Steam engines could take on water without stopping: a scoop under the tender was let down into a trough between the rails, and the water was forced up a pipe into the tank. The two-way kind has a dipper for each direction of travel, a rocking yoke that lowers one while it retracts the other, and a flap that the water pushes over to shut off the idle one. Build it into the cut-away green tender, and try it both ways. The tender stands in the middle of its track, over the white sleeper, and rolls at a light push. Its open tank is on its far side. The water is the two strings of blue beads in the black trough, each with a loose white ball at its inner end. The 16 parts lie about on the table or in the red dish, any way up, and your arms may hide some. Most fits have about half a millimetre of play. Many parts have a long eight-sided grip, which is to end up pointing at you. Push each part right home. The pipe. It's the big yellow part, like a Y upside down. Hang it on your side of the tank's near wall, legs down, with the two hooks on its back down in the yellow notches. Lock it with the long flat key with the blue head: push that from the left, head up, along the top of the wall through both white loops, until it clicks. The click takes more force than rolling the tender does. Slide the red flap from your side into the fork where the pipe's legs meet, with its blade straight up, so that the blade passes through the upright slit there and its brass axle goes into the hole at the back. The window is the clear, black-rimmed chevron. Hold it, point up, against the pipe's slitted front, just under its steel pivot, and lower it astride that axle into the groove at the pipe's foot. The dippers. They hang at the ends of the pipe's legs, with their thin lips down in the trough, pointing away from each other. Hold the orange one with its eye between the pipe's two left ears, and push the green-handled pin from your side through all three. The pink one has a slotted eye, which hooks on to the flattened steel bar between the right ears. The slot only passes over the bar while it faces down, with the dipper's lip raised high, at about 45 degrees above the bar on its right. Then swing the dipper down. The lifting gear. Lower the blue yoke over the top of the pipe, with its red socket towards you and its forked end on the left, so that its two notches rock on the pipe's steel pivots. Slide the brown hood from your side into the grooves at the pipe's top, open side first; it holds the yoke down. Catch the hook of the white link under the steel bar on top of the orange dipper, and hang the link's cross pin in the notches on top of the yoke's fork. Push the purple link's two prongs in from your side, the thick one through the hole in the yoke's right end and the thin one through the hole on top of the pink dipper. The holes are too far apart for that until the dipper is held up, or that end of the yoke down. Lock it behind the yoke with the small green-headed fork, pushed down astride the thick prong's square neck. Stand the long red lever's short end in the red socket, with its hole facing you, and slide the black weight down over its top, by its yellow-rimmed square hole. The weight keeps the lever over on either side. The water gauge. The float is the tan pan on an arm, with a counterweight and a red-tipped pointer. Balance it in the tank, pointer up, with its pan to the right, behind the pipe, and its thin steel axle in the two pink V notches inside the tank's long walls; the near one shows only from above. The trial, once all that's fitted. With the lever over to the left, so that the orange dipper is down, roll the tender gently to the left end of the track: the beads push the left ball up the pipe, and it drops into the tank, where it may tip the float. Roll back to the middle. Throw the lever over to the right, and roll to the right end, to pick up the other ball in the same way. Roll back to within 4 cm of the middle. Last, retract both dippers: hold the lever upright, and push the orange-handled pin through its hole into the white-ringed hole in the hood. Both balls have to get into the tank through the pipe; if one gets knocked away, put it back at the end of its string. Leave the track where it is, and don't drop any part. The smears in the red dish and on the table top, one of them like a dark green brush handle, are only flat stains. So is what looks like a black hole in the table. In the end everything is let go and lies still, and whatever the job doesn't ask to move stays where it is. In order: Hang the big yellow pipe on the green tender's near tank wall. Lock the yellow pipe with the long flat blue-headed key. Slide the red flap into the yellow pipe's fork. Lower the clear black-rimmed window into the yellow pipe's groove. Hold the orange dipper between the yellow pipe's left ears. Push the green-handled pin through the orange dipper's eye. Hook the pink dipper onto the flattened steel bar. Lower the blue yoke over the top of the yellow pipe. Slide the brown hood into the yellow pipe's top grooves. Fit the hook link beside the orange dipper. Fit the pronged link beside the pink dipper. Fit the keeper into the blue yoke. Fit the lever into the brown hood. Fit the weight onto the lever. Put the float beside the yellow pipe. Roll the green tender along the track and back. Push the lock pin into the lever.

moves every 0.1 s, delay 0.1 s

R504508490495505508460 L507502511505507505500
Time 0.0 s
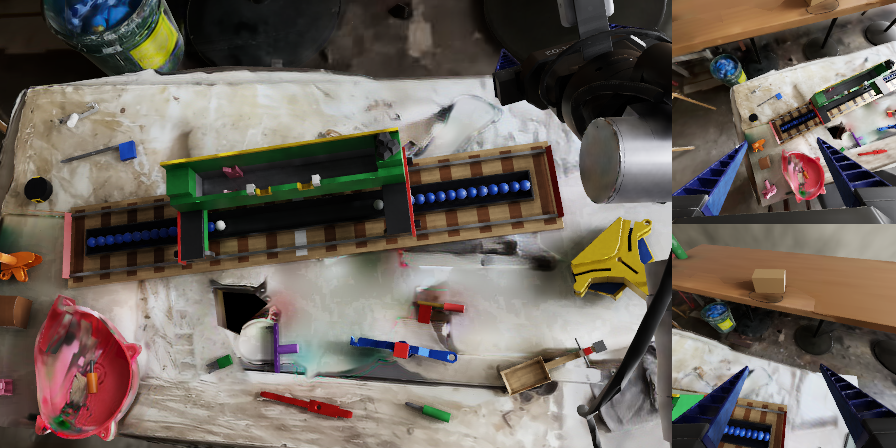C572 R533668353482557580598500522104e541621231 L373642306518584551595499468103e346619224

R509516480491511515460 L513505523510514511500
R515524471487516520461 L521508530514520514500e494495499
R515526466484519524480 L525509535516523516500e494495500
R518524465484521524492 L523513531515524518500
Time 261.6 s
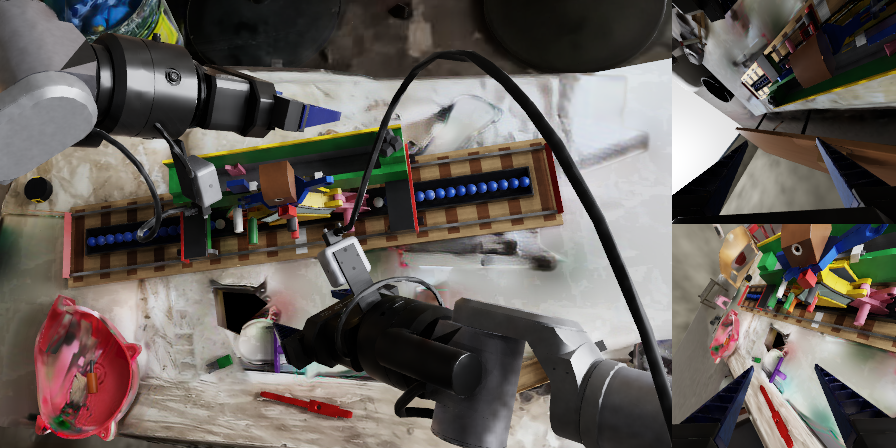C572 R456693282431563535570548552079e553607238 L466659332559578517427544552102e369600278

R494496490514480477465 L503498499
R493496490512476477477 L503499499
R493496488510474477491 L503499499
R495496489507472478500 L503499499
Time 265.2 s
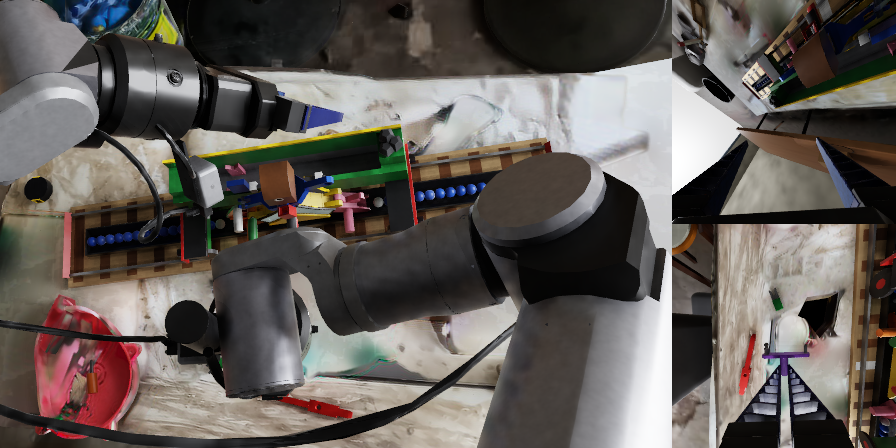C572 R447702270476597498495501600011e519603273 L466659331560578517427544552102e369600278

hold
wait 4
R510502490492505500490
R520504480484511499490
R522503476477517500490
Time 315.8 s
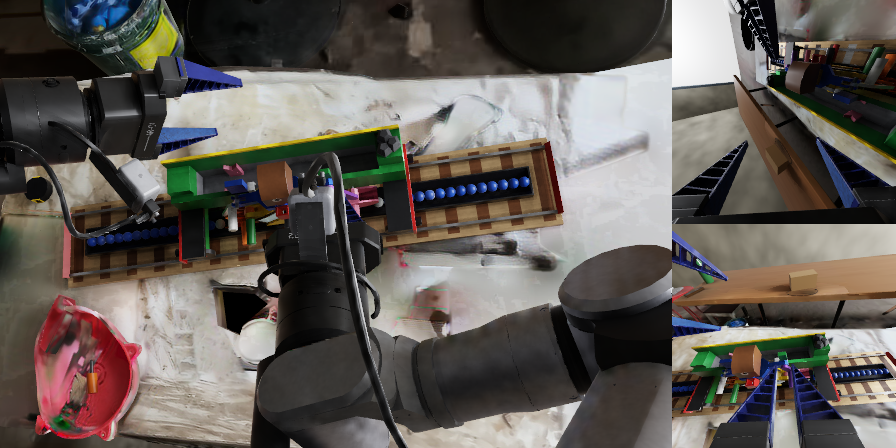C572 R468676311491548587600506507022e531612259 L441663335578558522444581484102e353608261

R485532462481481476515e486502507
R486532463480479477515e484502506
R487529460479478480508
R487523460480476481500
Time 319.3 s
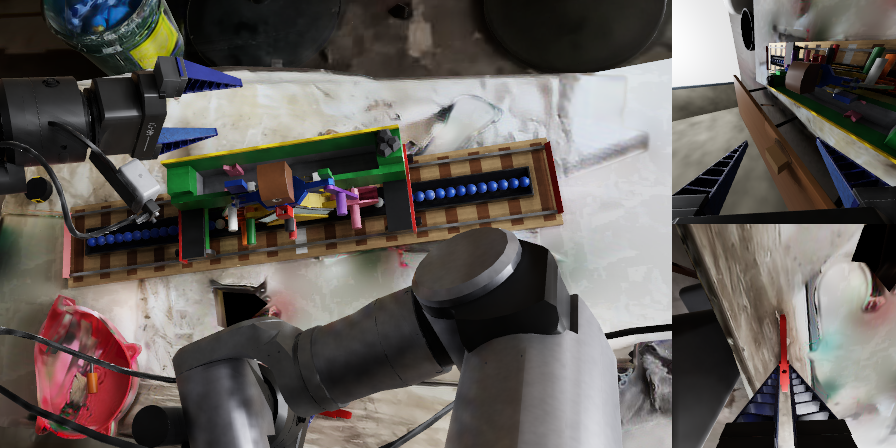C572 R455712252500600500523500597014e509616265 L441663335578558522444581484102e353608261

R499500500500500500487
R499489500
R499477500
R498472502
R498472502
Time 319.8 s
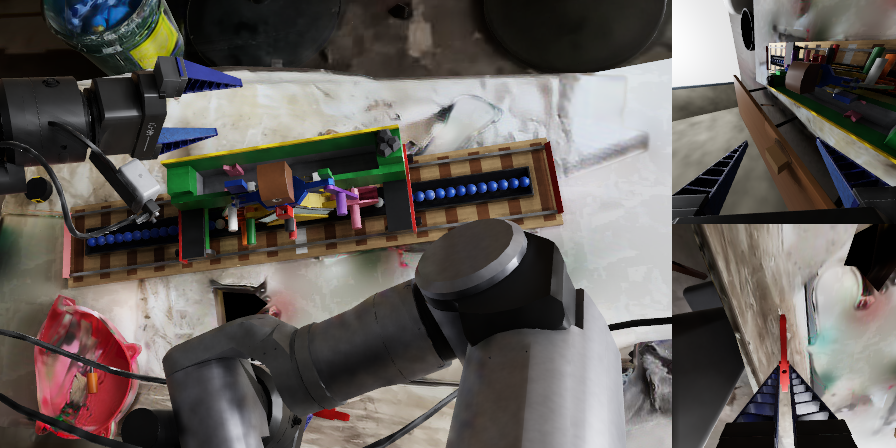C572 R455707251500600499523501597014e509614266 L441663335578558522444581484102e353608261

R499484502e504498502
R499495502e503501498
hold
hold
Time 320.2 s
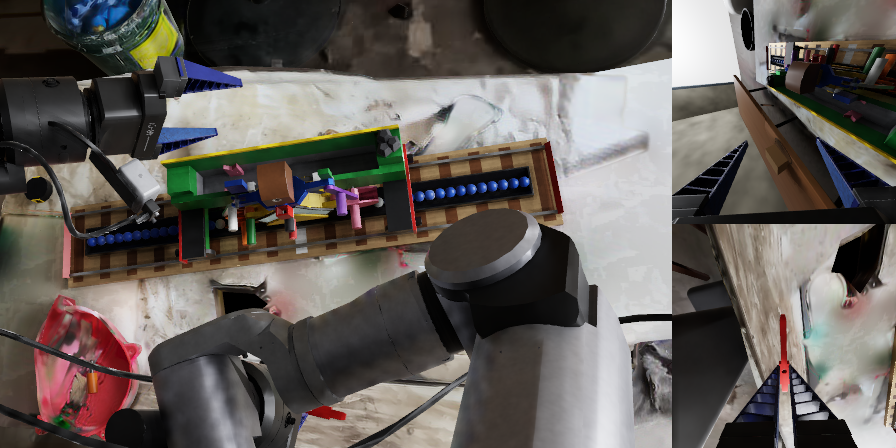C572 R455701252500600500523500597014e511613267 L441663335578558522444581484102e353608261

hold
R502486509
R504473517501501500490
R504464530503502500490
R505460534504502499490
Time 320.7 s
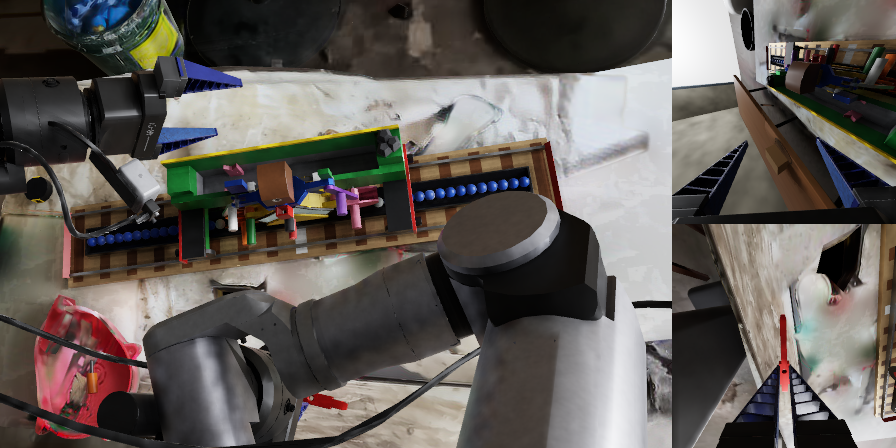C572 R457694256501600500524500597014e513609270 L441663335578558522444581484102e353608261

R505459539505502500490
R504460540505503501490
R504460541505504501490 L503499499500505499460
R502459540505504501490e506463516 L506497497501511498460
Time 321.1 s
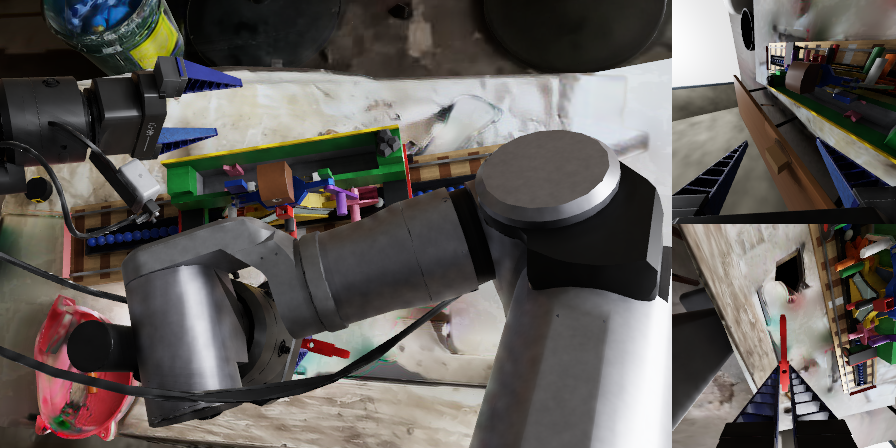C572 R460678271502600506528494596014e517598276 L441663335579558521444581485095e353609261

R500458540506504502490e505460515 L509487477503518494460
R498457541506504502490 L508481456504523490460
R496458539506505503490 L501476451505521487468
R495457540507507504490 L496469456506516484485
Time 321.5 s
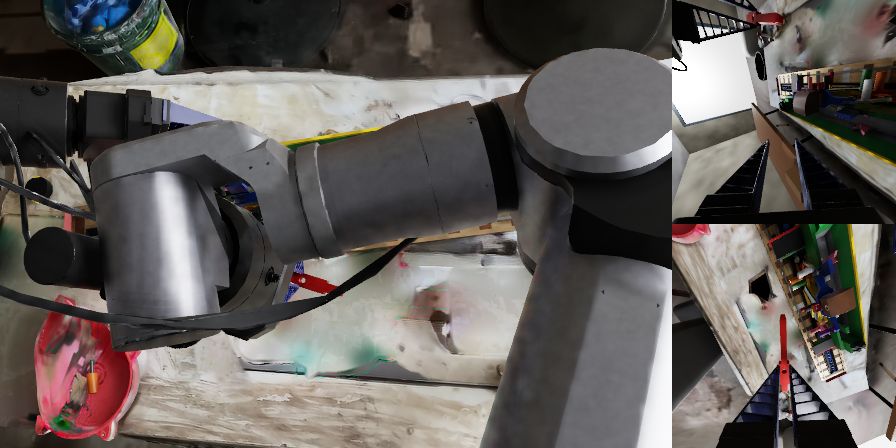C572 R461660287500599512534488593014e520584281 L443657322587549500452587505033e354610260

R493458536507507505490e504466505 L488461469509509483500
R490459534507506506490e503466504 L482457480512504482500
R489464530507506507490 L482460493513498483500
R488469525506506507490 L484465503512493486500
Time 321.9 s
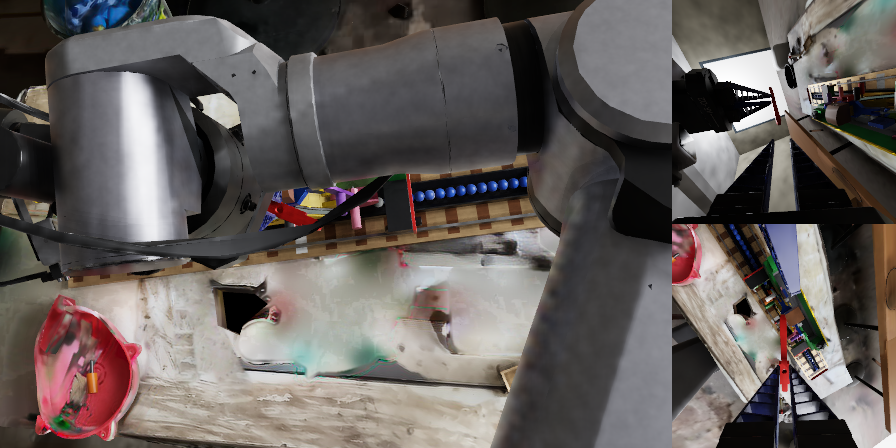C572 R458644301495597522544482588014e522573283 L438640311597525494477595523024e349613252

R488481518505505507490 L500479505507494491500e497504487
R488490515504504507490 L515492503503497495500e503504497
R494496507502502503490e500493500 L513499499
R498499503e499493500 L506498499
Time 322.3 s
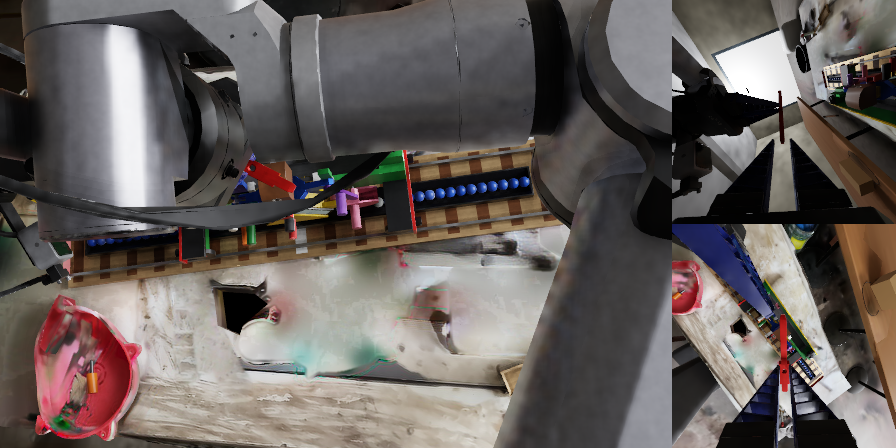C572 R454637308487595529550481584015e523570283 L438633312599514502486594530024e347615246

L502499500
L502499500
L502499500
L502499500
L502499500
L502500500
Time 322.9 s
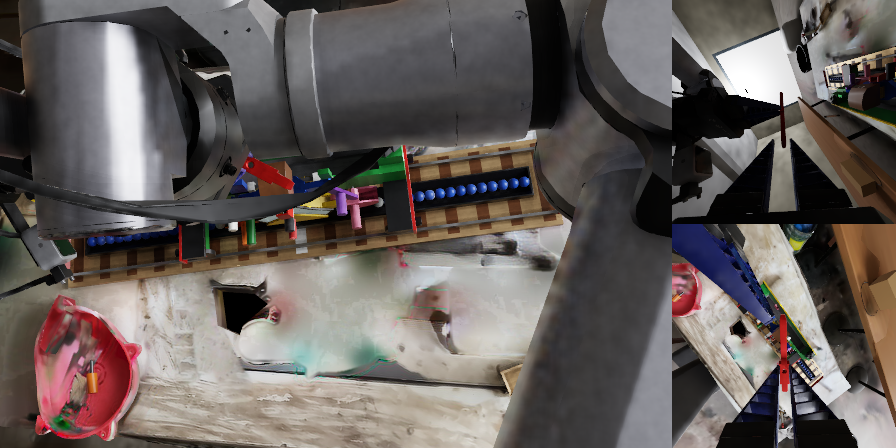C572 R454637309488595530551480584015e522568283 L439633312599513502487594531024e348615246

hold
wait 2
L505501500
L508502500
L509501500
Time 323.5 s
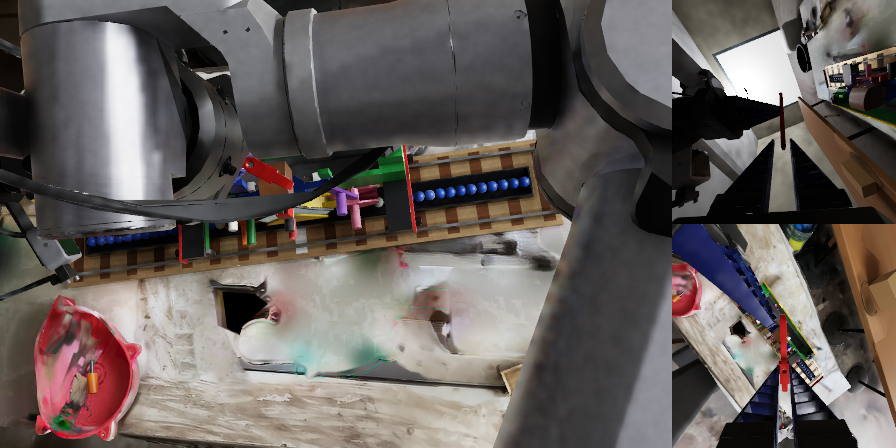C572 R454637309488595530551480584015e522568283 L440633312599513502487594531024e349615246

L509501500
L507500500500500499500
L506500500
L505501500
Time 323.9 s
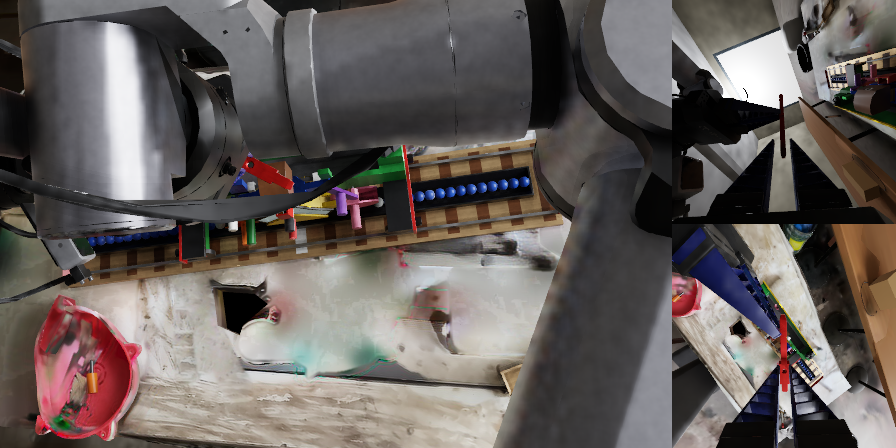C572 R454637309488595530551480584015e522568283 L443634312599513502487594531024e350616247

L505501500
L506501500
L506500500
L505500500
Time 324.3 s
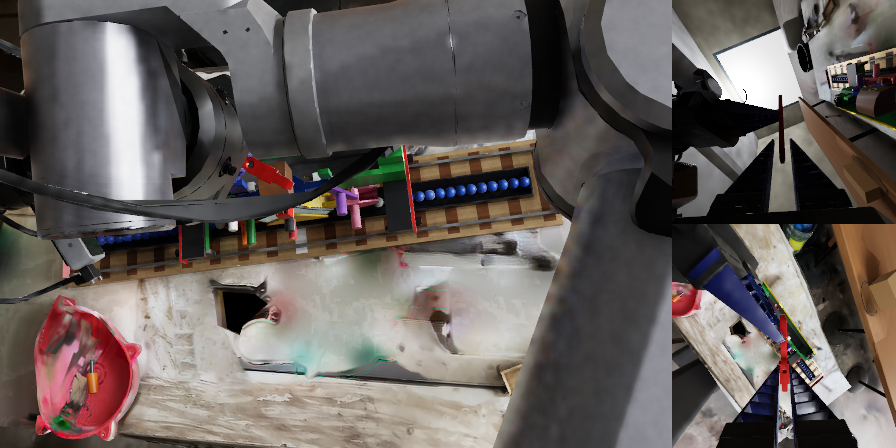C572 R454637309488595530551480584015e522568283 L445634312599513502487594531024e351617247

L504500500
L504500500
L503500500
L503500500
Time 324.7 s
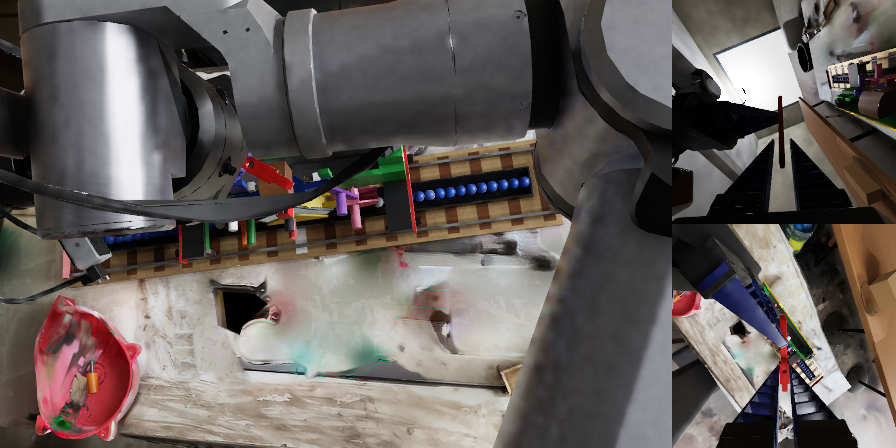C572 R454637309488595530551480584015e522568283 L447634312599513502487594531024e352617248

L503500500
L503500500
L504500500499500499500
L504500500
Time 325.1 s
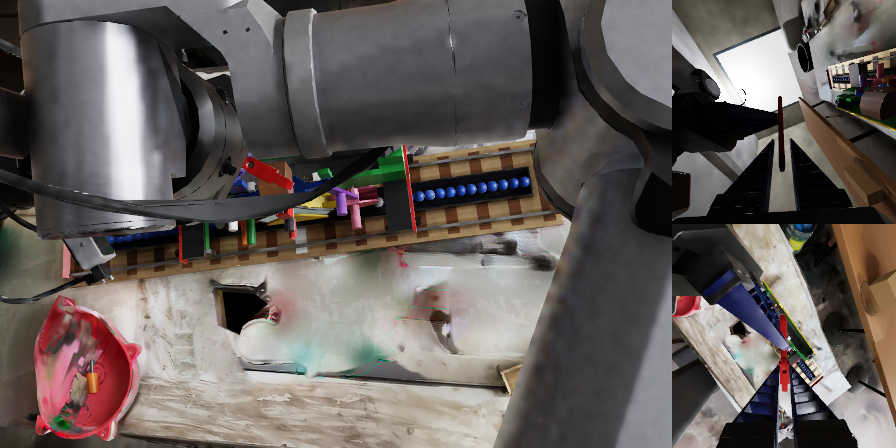C572 R454637309488595530551480584015e522568283 L448635312599512502488594531024e352618248

L503500500
L503500500
L504500500
L504499500
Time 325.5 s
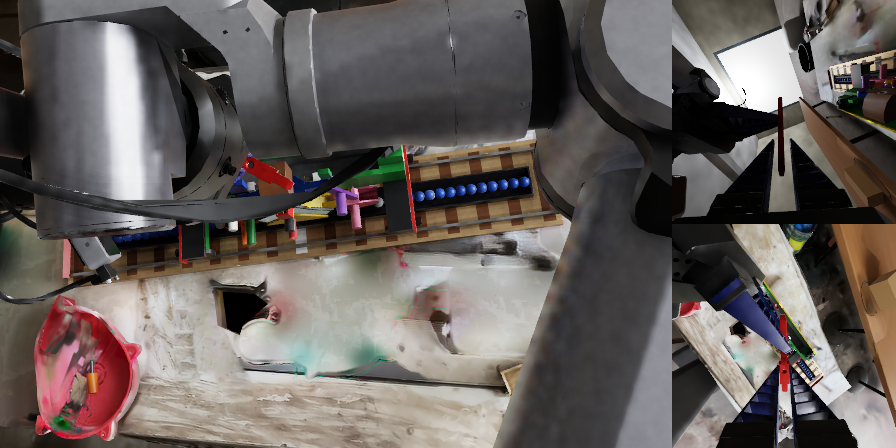C572 R454637309488595530551480584015e522568283 L449635312599512502488595530024e353618248

L502499500500501500475
L501500500500501500475
L500500500500500500490
L500500500500500500493
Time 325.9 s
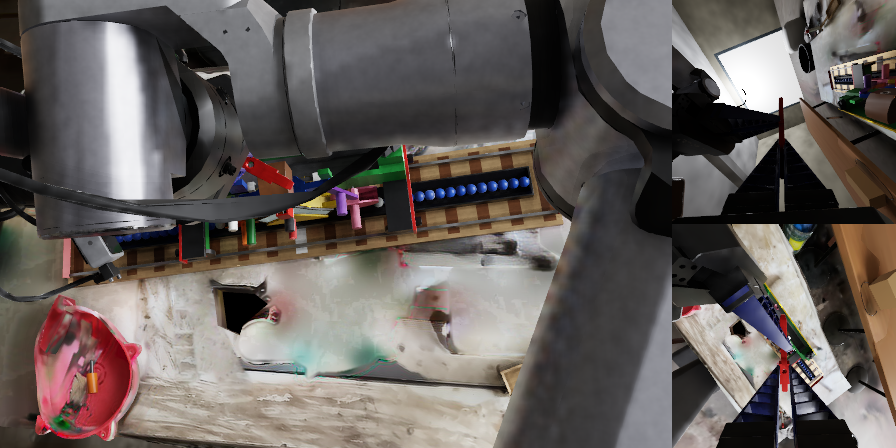C572 R454637309488595530551480584014e522568283 L450635312599512502488595530008e353618249

L500500500500500500493
L500500499500500500493
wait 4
R500500500500500500514
R500500500500500500513
R500499500500500500510
hold
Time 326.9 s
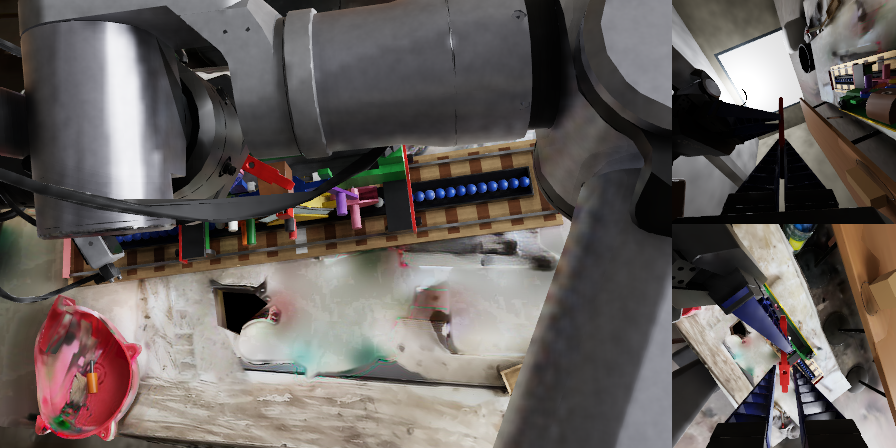C572 R454637309488595530551480584026e522568283 L450634312599512502488595530008e353618249

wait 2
R502488496
R504477493
R504473494
R503475494
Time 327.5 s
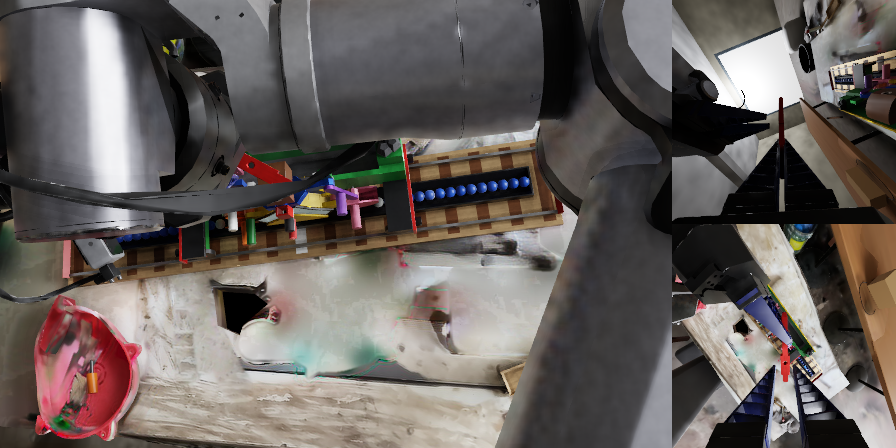C572 R455631307488595529551481584026e523565283 L450634312599512502488595530008e353618249

R502486497
R501496501e503492499
Re502494499
hold
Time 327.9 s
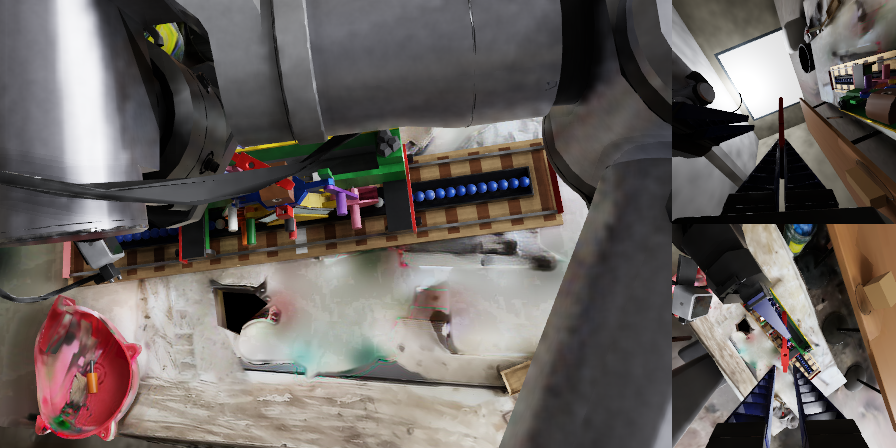C572 R455626305487595530551480584026e524561282 L450635312599512502488595530008e353618249

hold
hold
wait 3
R503488510504497500540 L500506499508504505493
R506477519507494499540 L499512497516508511493
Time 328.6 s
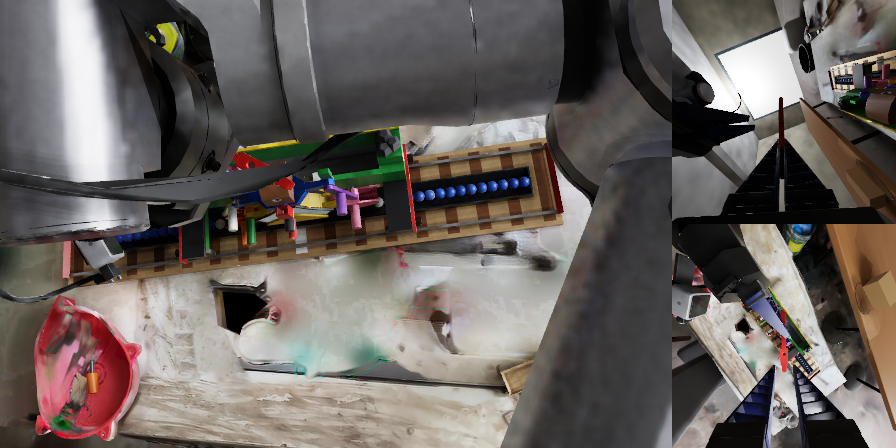C572 R456625306488594530550479584034e524560282 L450635312599513501487594533008e353618249

R510476534514489497540 L499514497523511515493
R515482545519485496540 L500516495526513517493
R519501540522482495531 L501516494527514518493
R521517533523481495514 L501516494528514519493
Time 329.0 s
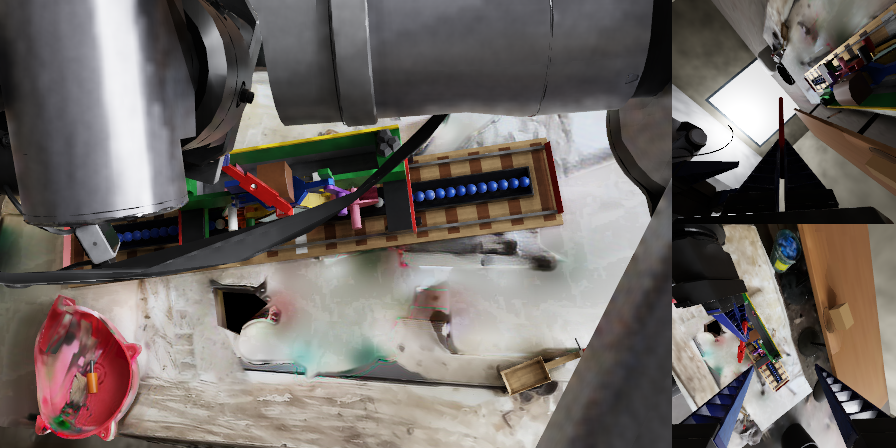C572 R461617322485585550533457584095e531557278 L449643310593536493477573565008e352614254

R519529515519482495500 L501515494528514518493
R516532505516485495500 L502515494528514518493
R512535494513487496500 L502515495527514517493
R512536489511489496500 L502514494526514516493
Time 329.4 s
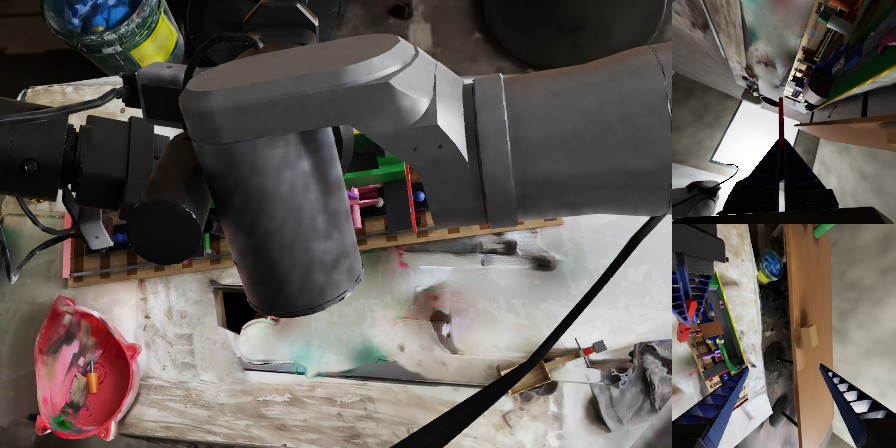C572 R468626330476568569509431572103e544566271 L448652308579562497478533592008e350609258

R511538484510490497500 L502517498522511514493
R510538482509491497500 L504518500518510512493e501493508
R510540478507492497500 L504518504510506507493e504497508
R508540478507492498500 L504516506504503502493
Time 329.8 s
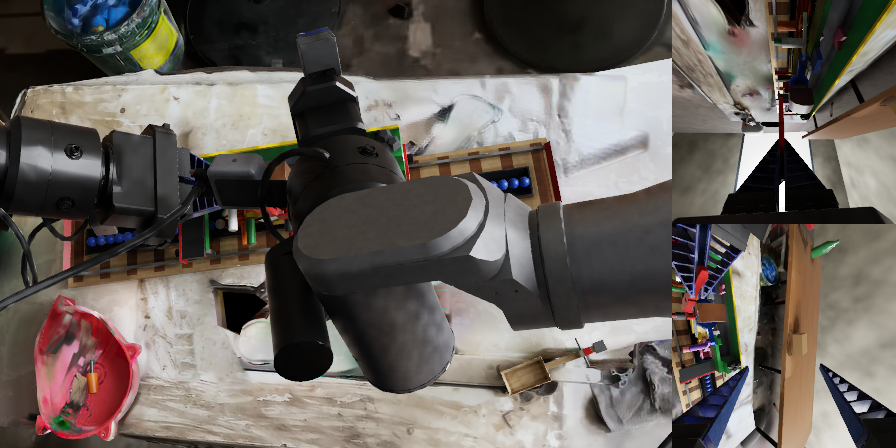C572 R472639325469557576495419559103e551577263 L449660308566575506490501599008e349606260

R509543477507492498500 L504510505
R511545477507493497500e511534470 L504501502
R511548477507494497500e507535470 L504498501
R509549478507494498500 L504497501
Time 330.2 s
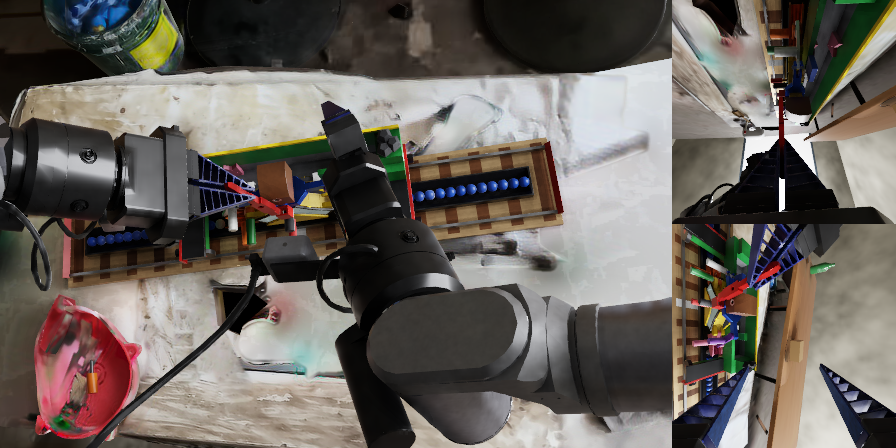C572 R474654317461547579486412546103e555590253 L448664309565576507491499600008e351607261

R508546481505495498500 L504497501
R507541485503496497500 L504497501
R504531489503497498500 L504497501
R504525491502498499500 L504497501
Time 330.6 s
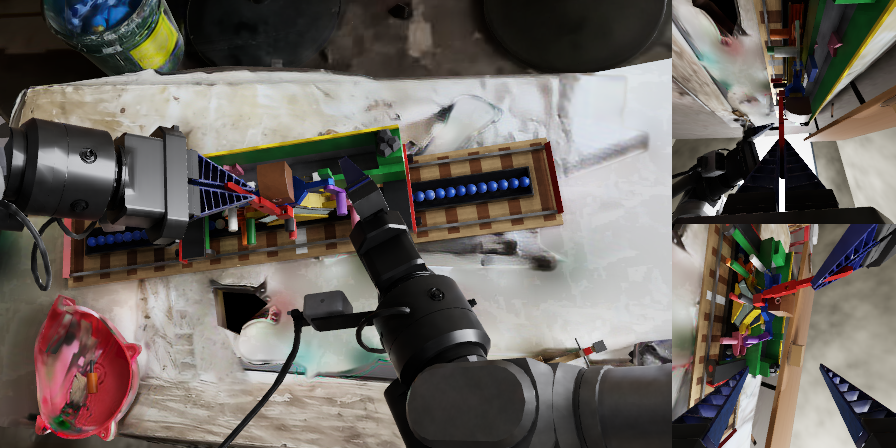C572 R476671310456542580481409537103e554600246 L449664309565576507491499600008e351607261

R502515495 L503498501
R501506498e500505494 L502499501
Re500503495
hold
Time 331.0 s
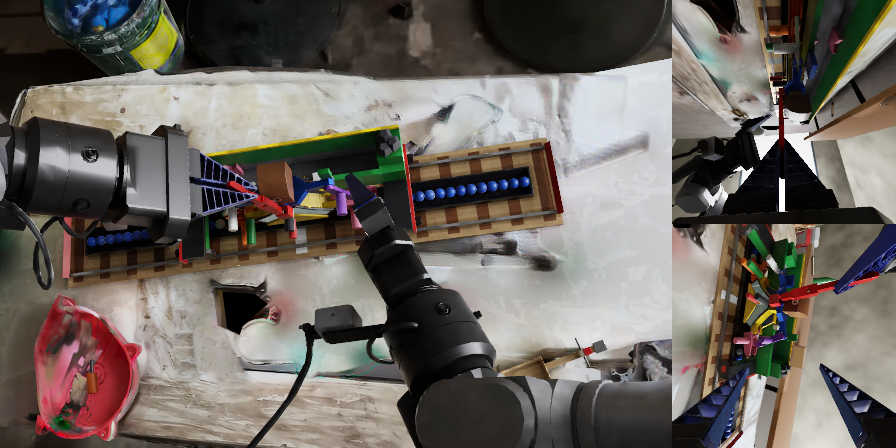C572 R477676308455541579480409536103e553603244 L449663309565576507491499600008e351607261

hold
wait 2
L502499500500498502493
L503498500500496504493
L505498497500497504493
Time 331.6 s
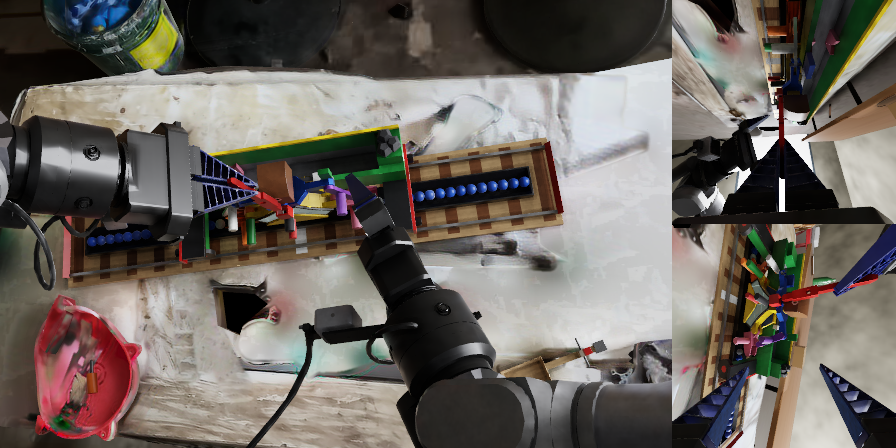C572 R477676308455541579480409536103e553604243 L450663310563577509488498599008e351607262

L503499497499498503493
L502500498
hold
L500502499
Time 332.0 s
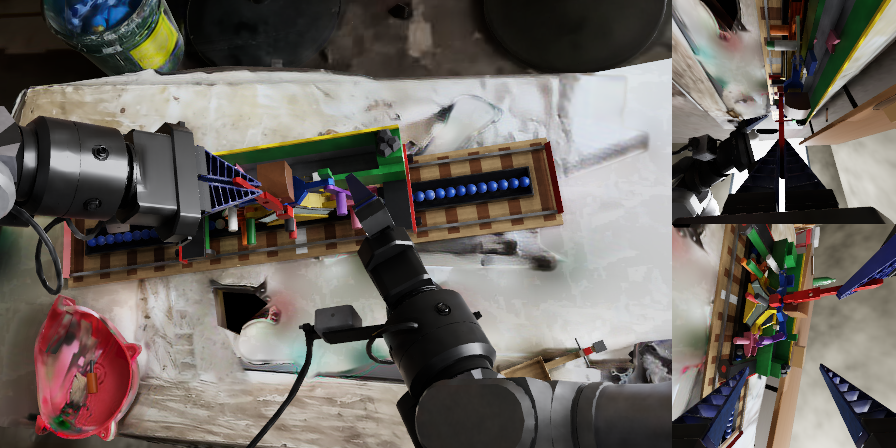C572 R477676309455541579480409536103e554604243 L451662310561579510486498599008e352606263

L499503500
L499504500
L500503500
L501503499
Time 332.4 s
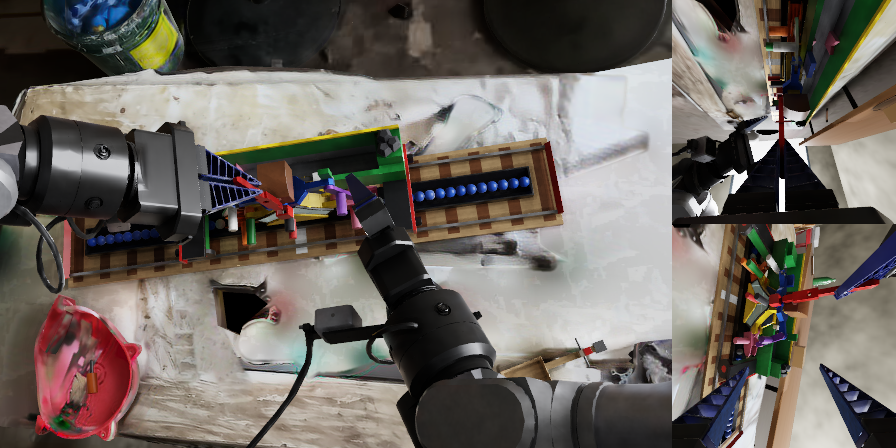C572 R477676309455541579480409536103e554604243 L451663310560579510486498599008e353606263

L500504499
L500505499
L500505499
L500505499
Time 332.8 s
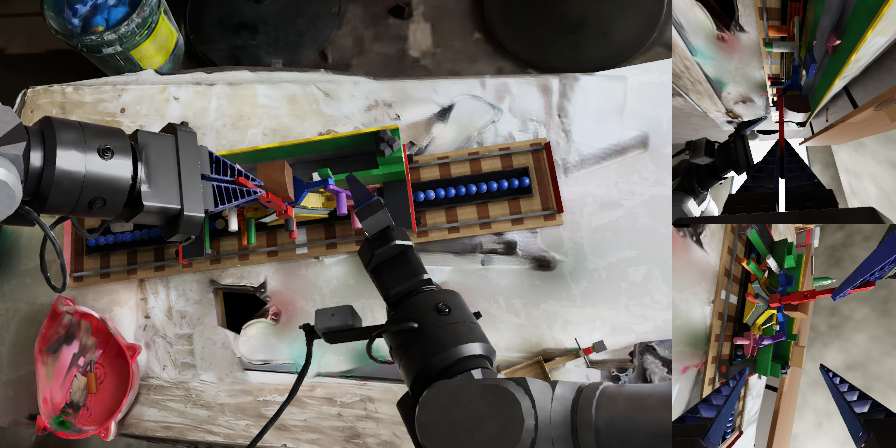C572 R477676309455541579480409536103e554604243 L451664310561579510486498599008e353607263

L499505499
L499504499
L498504499
L498504499
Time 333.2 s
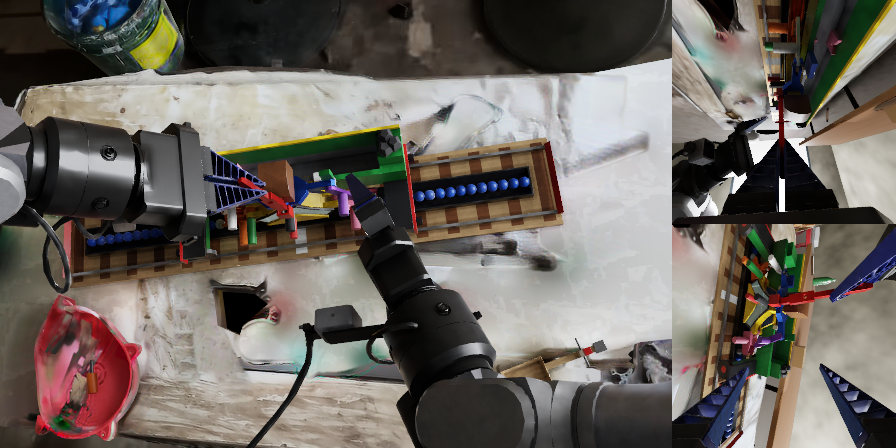C572 R477676309455541579480409536103e554604243 L451664310561579510486498599008e353607263

L498504499
L498504499
L498504499
L498503499
hold
